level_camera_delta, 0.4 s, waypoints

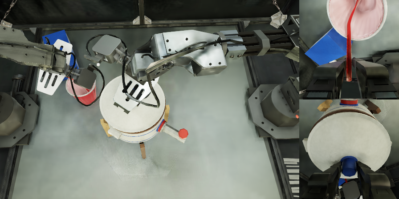R -47 516 270, -31 94 16, -49 -2 -87, 25. L -291 621 406, -24 90 38, -31 30 -90, 8. Camera 778, 0 90 44, 100 0 0

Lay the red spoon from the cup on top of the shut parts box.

R502507500500500499475 L500500500500500502492
